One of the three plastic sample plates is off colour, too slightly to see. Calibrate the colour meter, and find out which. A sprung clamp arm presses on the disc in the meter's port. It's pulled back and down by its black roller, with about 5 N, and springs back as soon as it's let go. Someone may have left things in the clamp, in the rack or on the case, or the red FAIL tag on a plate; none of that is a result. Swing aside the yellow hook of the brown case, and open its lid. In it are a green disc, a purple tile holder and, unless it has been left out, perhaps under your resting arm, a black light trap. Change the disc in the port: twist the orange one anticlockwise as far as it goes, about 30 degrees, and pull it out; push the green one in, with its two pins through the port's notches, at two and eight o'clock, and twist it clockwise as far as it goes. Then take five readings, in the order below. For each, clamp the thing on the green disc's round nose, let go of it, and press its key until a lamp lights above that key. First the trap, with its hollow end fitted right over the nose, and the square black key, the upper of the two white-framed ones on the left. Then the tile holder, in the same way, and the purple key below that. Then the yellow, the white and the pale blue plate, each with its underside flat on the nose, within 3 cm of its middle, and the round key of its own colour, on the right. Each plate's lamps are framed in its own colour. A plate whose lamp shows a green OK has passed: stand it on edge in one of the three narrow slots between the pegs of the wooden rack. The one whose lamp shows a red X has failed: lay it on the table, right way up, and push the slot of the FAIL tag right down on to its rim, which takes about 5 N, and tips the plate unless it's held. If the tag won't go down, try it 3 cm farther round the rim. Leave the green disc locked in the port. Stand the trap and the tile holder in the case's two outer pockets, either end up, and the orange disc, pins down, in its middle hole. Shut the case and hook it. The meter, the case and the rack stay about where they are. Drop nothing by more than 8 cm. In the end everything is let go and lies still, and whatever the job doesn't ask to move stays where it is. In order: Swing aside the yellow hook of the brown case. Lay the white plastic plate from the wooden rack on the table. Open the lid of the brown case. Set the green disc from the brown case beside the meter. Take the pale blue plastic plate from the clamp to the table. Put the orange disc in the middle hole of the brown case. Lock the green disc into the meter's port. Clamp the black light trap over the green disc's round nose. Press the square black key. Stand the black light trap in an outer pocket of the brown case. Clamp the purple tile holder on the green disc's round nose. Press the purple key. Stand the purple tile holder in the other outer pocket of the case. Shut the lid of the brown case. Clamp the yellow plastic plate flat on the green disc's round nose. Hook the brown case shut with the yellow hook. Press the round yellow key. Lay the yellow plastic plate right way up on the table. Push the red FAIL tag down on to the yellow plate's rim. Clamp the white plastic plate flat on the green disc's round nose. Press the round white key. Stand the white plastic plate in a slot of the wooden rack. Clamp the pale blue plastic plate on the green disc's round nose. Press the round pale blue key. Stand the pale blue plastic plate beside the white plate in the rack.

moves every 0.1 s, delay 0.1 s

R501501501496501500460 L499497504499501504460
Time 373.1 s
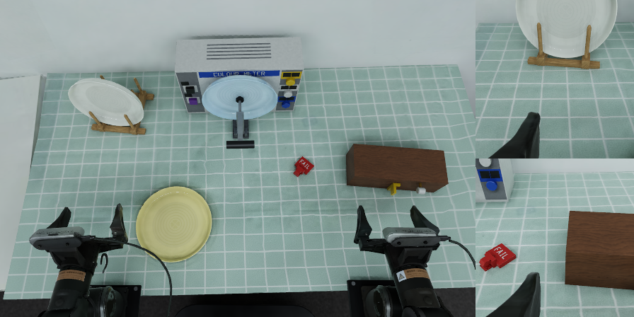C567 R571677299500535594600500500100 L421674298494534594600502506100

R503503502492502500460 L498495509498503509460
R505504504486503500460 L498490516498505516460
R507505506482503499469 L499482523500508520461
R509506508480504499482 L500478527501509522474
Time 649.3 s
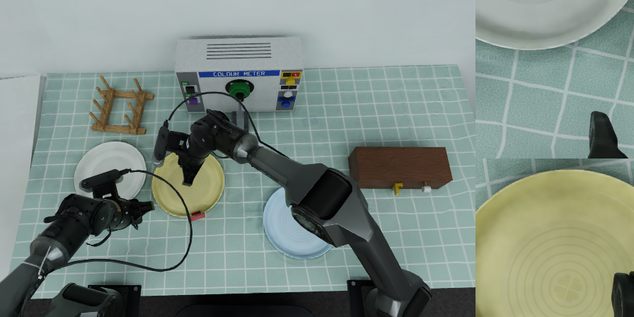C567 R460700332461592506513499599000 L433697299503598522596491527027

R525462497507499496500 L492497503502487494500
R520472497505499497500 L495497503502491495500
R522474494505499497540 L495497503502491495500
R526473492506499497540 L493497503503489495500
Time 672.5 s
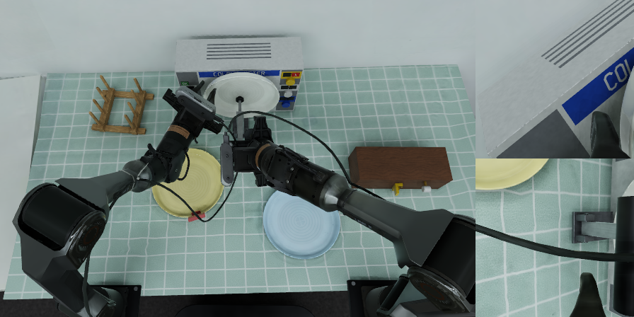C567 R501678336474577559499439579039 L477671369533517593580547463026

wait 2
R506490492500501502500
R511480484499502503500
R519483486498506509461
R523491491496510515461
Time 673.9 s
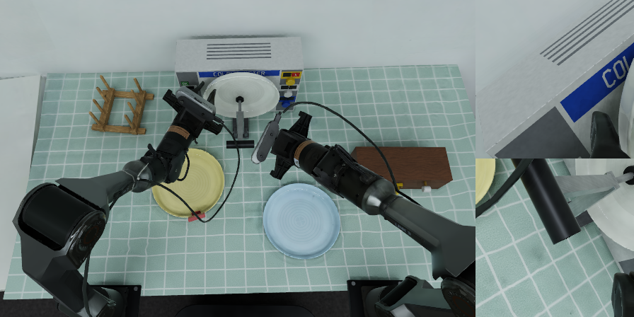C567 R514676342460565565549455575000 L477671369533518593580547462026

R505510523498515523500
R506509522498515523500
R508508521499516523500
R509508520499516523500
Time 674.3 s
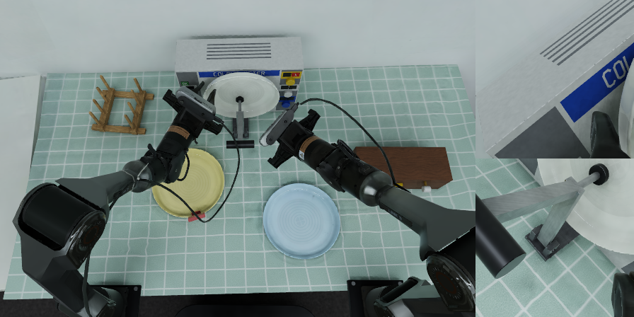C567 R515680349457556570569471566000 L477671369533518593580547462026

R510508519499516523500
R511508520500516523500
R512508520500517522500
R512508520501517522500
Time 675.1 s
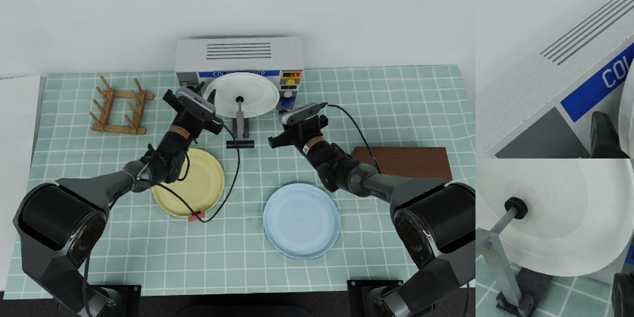C567 R521686362462538584592509538000 L477671369533518593580547462026

R515507518501516522500
R515506517502515520500
R512503513502512516500
R508498513503508510500
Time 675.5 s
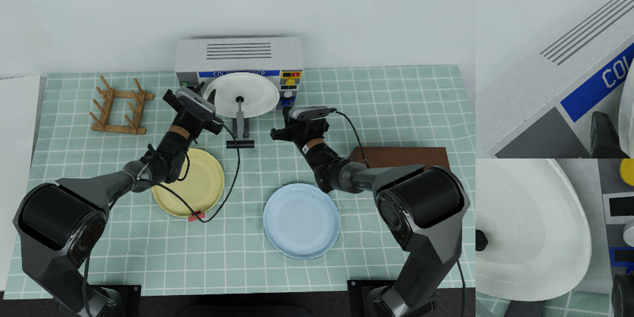C567 R524689366468531590593528523000 L477671369533518593580547462026

R506496513502505505500
R504495513502503503500
R504497512502502502500
R504500511
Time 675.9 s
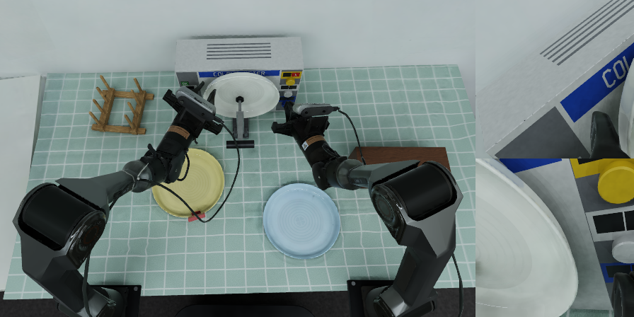C567 R525688370470528591593531521000 L477671369533518593580547462026

R503501511
R502500508
R502500505
R502501503
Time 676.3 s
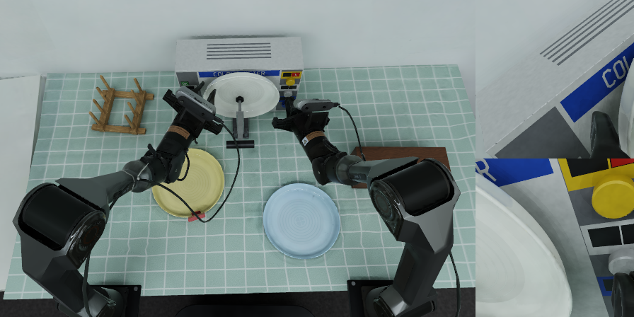C567 R525688372471528591593531520000 L477671369533518593580547462026

R502501502
R502501502
R502501502
R502501502
R502501502
R501500501
hold
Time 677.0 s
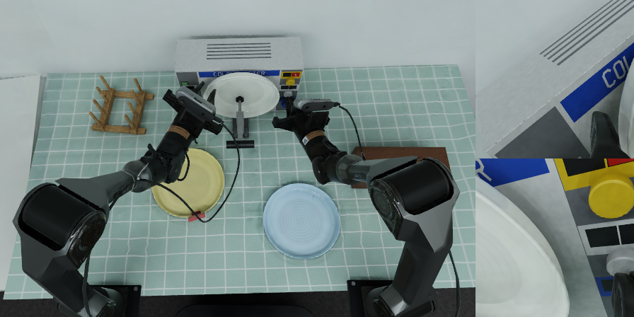C567 R526689372471528591593532520000 L477671369533518593580547462026

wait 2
R500499504
R500498507
R501498508
R501500507
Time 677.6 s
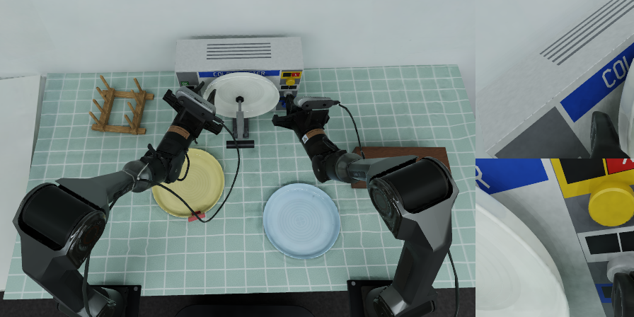C567 R526688374471527592593532520000 L477671369533518593580547462026

R500501507
R500501508
R500501506
R500501504
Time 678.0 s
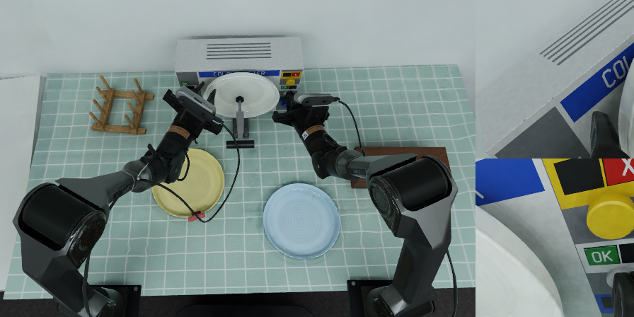C567 R526688375471527592593532520000 L477671369533518593580547462026

R500501504
R500501504
R500501504
R500501504
R500501504
R500501504
R500501504
R500501504
R500501490
R499501476499499498500
R497498471499495491540
R496493471499491485540
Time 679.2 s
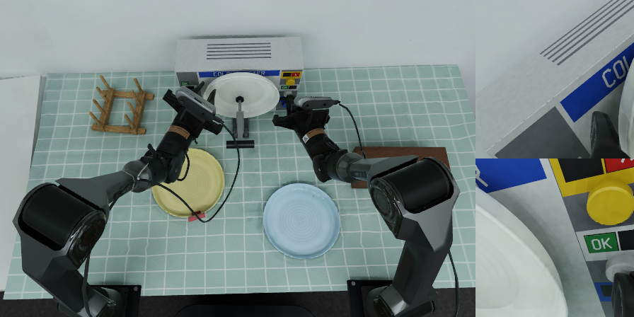C567 R525689371470530591593530521012 L477671369533518593580547462026

R495487476501488481528
R494487478501487480508
R493490478500486479500
R494491478500486478500
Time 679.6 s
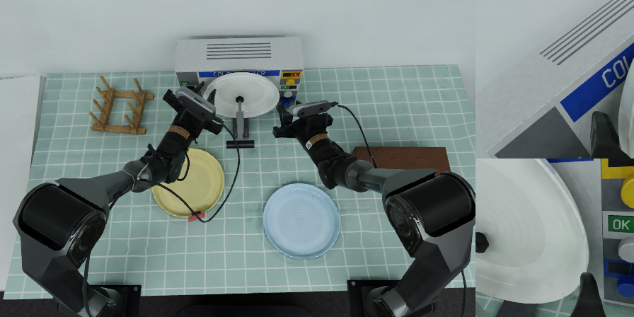C567 R524684364465535587594511533039 L477671369533518593580547462026

R494492477500486478500
R495492477500486478500
R494492477500486479500
R495492477500486479500
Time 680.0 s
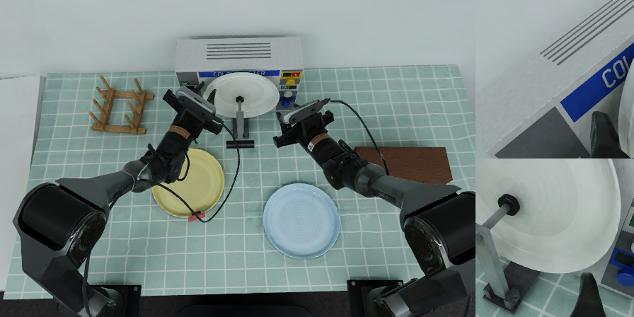C567 R522682358461544581588490547039 L477671369533518593580547462026

R495491477500486479500
R495490477501485479500
R495489478501485479500
R495488479502485479500
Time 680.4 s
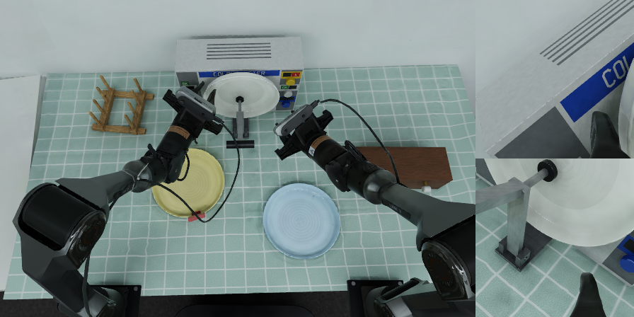C567 R521680351460554574575472561039 L477671369533518593580547462026

R496487479502486479500
R497487479502486480500
R498487478502486480500
R498488478502486480500
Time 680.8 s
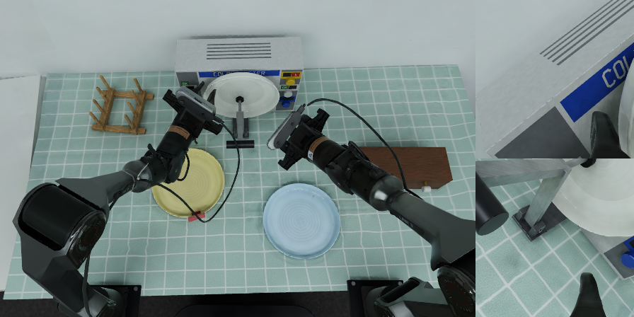C567 R520677345462562568556457571039 L477671369533518593580547462026

R499488478502485479500
R499487478502485479500
R499487478503485479500
R499488478502485480500
